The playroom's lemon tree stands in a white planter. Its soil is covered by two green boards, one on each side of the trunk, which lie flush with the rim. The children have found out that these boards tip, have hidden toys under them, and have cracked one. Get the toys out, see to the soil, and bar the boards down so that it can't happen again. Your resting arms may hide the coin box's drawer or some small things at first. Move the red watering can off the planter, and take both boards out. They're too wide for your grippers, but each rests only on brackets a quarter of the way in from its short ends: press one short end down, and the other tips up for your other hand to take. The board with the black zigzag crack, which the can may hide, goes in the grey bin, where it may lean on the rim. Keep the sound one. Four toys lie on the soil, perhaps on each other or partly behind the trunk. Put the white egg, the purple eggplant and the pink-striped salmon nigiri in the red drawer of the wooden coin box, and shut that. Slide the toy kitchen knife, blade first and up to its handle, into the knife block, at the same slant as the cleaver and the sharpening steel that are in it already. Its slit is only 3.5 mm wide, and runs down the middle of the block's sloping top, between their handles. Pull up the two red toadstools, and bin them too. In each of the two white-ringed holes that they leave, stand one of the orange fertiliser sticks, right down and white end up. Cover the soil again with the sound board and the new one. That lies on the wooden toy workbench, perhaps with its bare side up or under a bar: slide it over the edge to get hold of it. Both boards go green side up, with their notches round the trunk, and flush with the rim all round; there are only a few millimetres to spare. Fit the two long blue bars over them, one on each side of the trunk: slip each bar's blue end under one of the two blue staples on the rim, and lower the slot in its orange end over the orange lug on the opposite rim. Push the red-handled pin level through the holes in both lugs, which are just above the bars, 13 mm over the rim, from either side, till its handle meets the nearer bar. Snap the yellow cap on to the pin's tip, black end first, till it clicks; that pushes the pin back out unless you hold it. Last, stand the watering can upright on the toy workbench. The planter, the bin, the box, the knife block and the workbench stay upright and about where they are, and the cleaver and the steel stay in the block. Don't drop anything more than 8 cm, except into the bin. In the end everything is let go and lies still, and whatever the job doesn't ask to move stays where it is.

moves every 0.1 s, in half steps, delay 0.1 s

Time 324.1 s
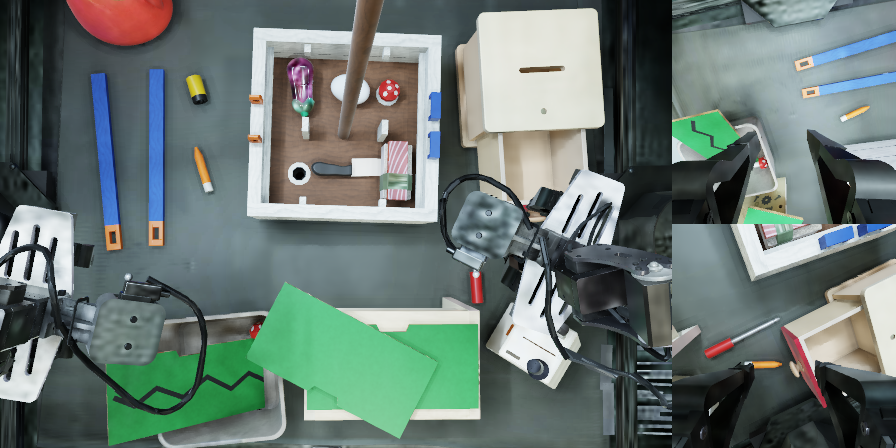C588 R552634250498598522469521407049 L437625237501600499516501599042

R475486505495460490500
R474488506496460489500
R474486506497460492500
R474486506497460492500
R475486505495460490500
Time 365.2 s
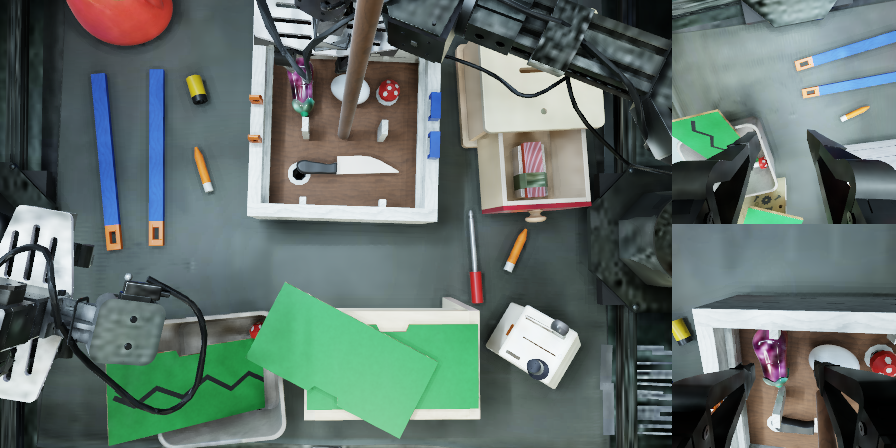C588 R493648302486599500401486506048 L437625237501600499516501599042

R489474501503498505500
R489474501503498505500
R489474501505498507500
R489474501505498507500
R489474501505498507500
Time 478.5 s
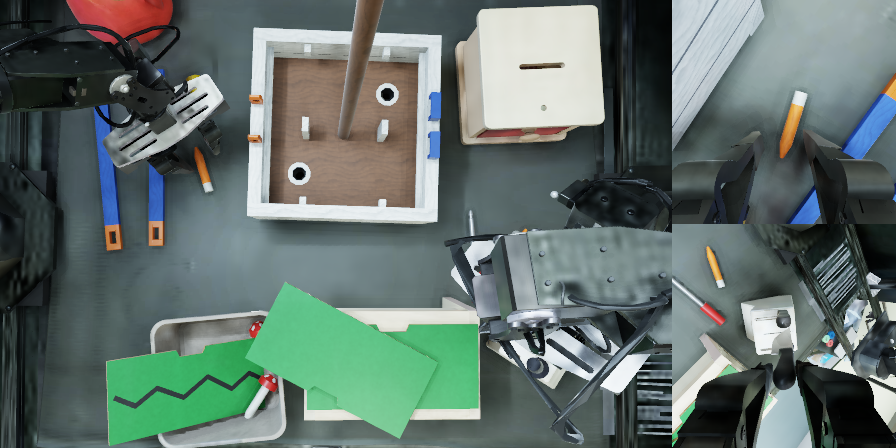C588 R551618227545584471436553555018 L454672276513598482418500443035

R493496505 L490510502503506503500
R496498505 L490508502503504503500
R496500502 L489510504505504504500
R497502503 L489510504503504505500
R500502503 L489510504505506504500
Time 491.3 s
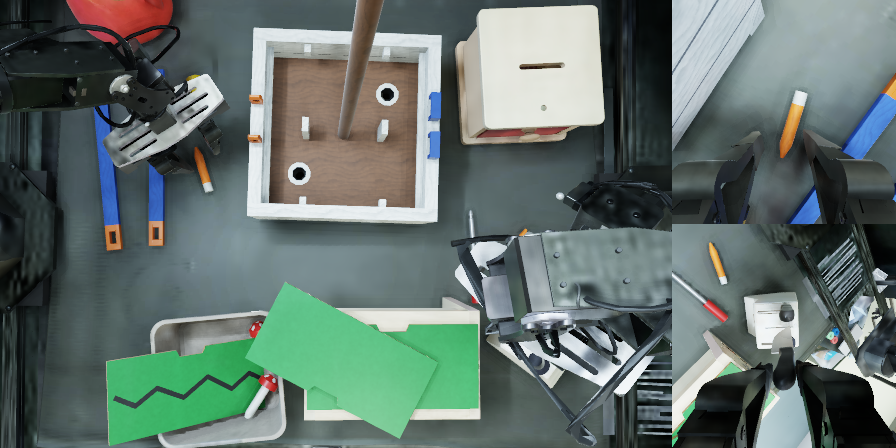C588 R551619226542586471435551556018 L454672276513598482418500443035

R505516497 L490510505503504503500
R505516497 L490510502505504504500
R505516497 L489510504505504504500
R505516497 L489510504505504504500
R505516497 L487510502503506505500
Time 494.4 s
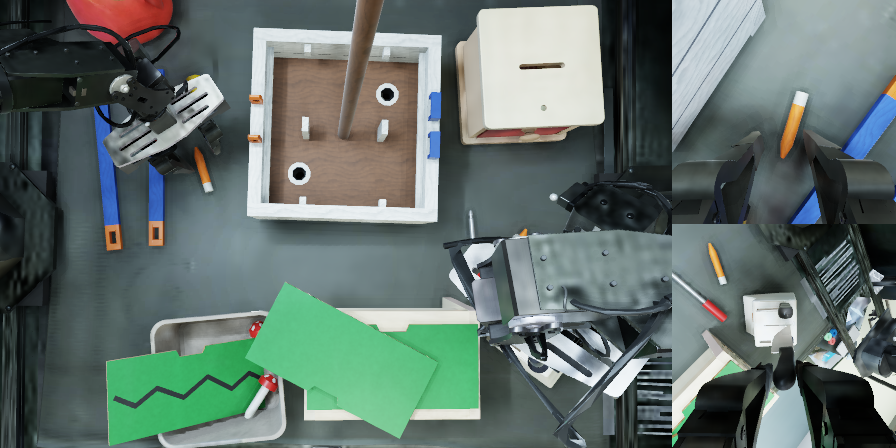C588 R550618226544585471436552556018 L454672276513598483418501443035

L487510502503506505500
L489510504505504504500
L490510505503504503500
L489508504503506503500
L490510502505506504500
R500504500 L487510502505506504500
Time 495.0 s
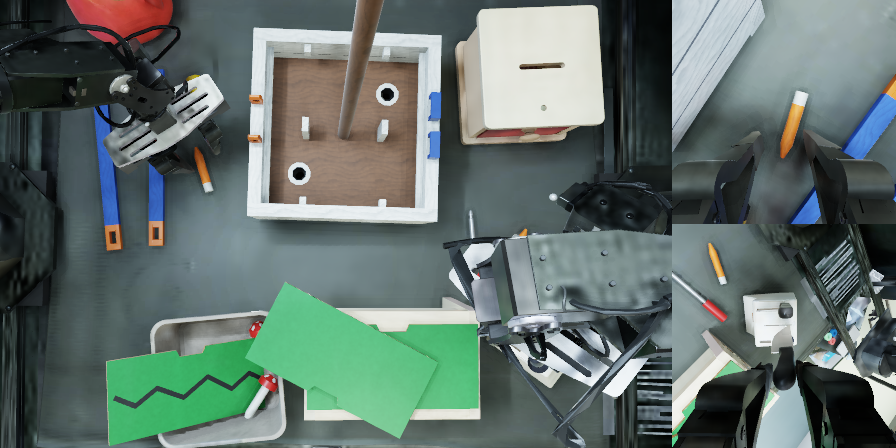C588 R550618226544585471436552556018 L454672276513598482418500443035

R501508498 L489510504505504504500
R504508498 L487510502503504505500
R505508497 L487508502502504504500
R505506497 L489508504503506503500
R505506497 L490510502505506504500
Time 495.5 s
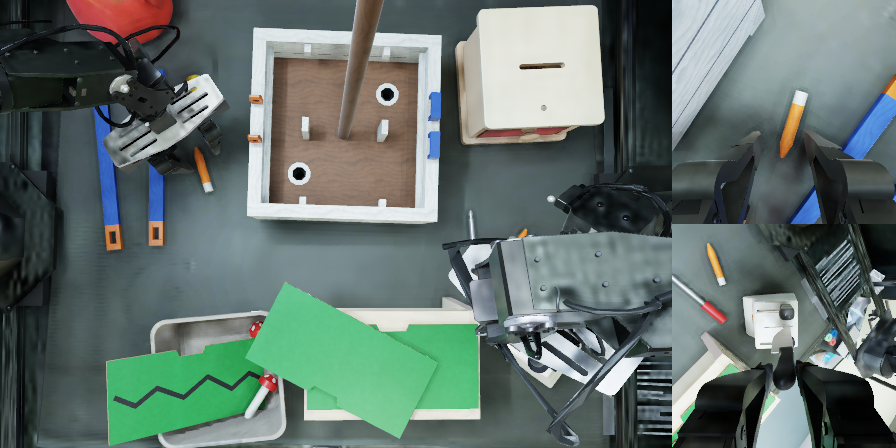C588 R551620226544585471436553556018 L454672276513598482418500443035

R504506498 L489510504505504504500
R507506498 L489510504503504503500
R504502498 L489508504503504503500
R503496500 L489510504505504504500
R502494501 L487510502503506505500
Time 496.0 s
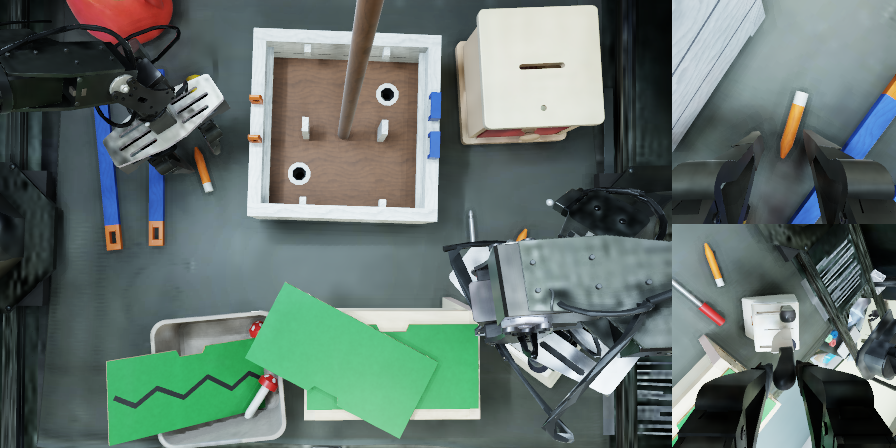C588 R552622225545585471437553557018 L454672276513598482418500443035

R502494501 L487510502503506505500
R501494498 L489510504505504504500
R502494501 L490510505505504504500
R500494500 L489510504503506503500
R502494501 L489508504503506503500
R502494501 L489510504503504505500
R502494501 L487510502503504505500
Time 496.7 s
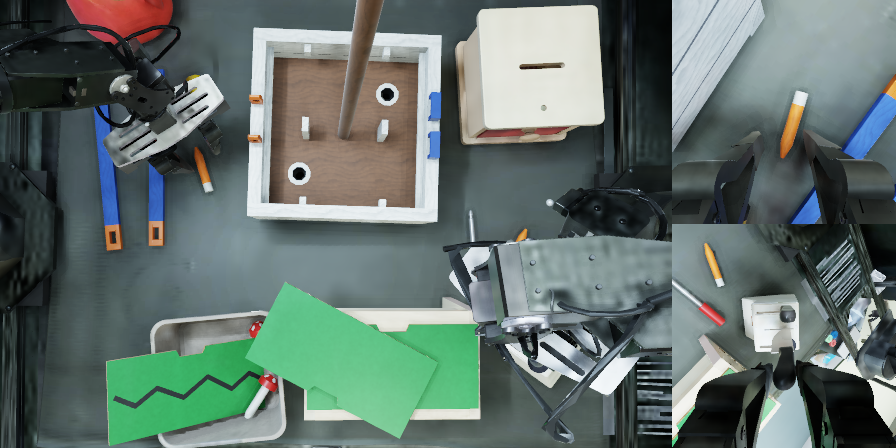C588 R552622225545585471437553557018 L454672276513598482418500443035

R501494498 L489510504505504504500
R502494501 L489510504503504503500
R500496500 L489510504503506503500
L489510504503504505500
L487510502503504505500
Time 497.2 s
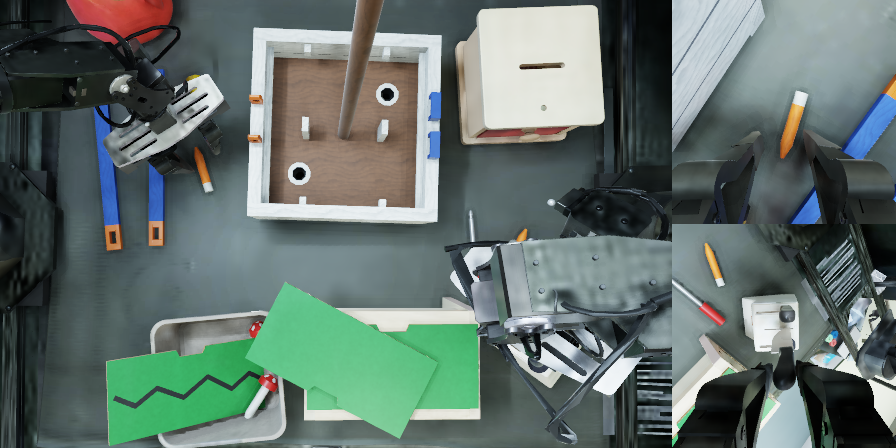C588 R552622225545585471436553557018 L454672276513598482418500443035

L489510504505504504500
L489510504505506504500
L489510504505506504500
L489510504502506504500
L489508504503506503500
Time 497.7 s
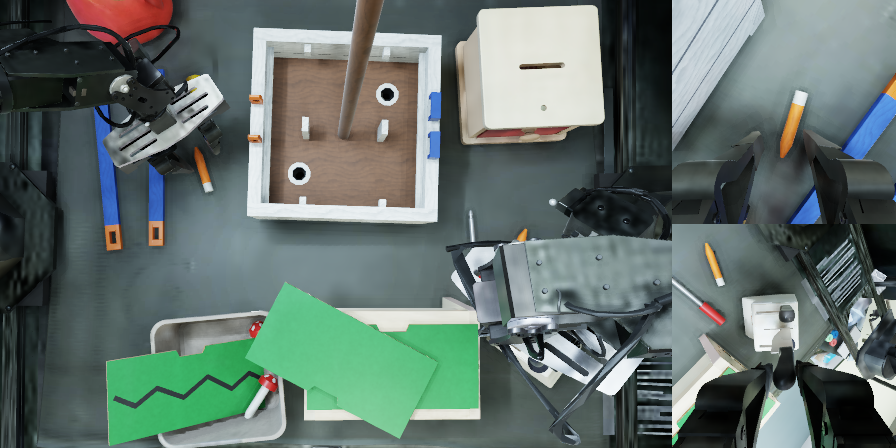C588 R552622225544585471436552556018 L454672276513598483418500443035

L490510502505504504500
L490510502505504504500
L489510504505504504500
R501504498500500500507 L489508504503506503500
R505510497 L489510504502506504500
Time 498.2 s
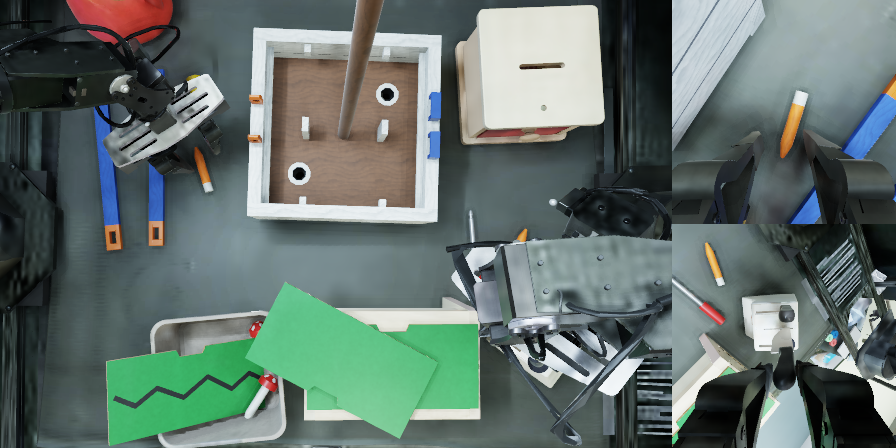C588 R552621225544585471436552556018 L454672276513598483418500443035

R511518493 L487510502503506505500
R512520492 L489510504505504504500
R513526490 L490510505505504504500
R515530492 L490510505503504503500
R513528490 L489510504503504503500
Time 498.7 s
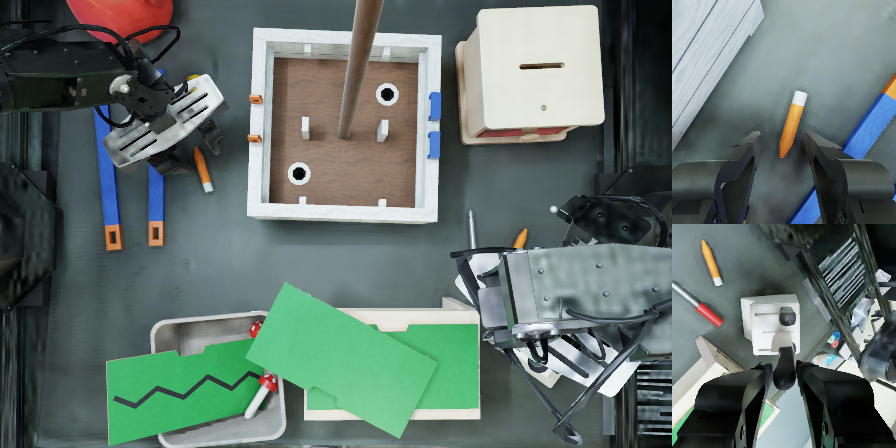C588 R554625224544585472436552556018 L454672276513598482418500443035

R513524490 L489510504505504504500
R512520492 L487510502503506505500
R511518493 L487510502503506505500
R510516495 L489510504503504503500
R508512494 L490510505505504504500
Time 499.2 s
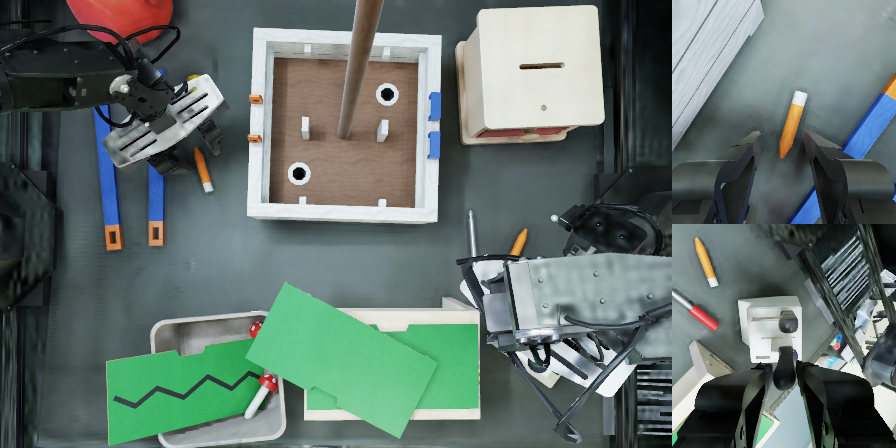C588 R556630222544585472436552556018 L454672276513598482418500443035

R508512494 L489510504505504504500
R507512495 L489510504505506504500
R507514495 L489510504502506504500
R507512495 L489508504503504503500
R505510497 L490510502505504504500
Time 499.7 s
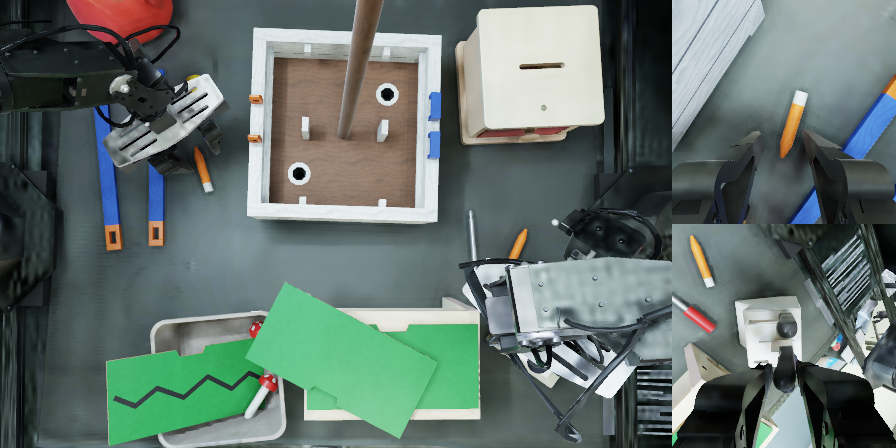C588 R557632221544585472436552556019 L454672276513598482418500443035

R504506498 L489510504505506504500
R503504500 L489510504503506505500
L489508504503504503500
L490510505503504503500
L490510505505504504500
L489510504505506504500
L489510504505506504500
L489510504503504503500
L489510504503504503500
L487510502503506505500
L487510502503506505500
L489510504505504504500
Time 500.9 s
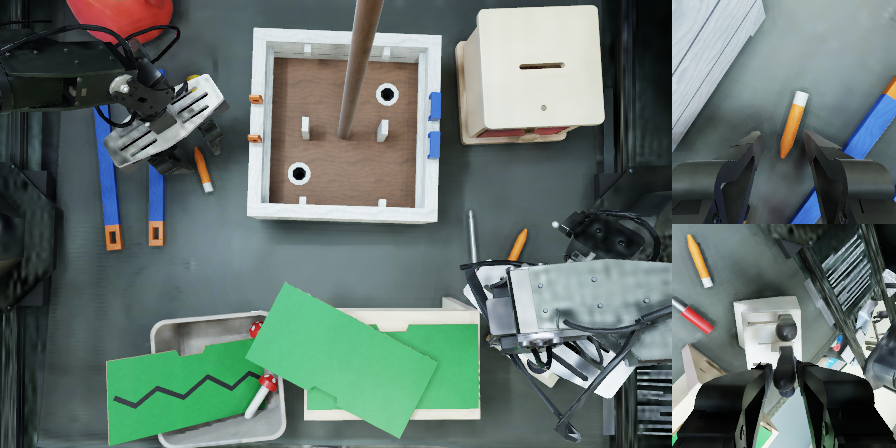C588 R558633221544585471436552556019 L454672276513598482418500443035

L490510505503504503500
R504508498 L489510504503506503500
R507514495 L489510504505504504500
R508518494 L487510502503504505500
R509518492 L489510504505504504500
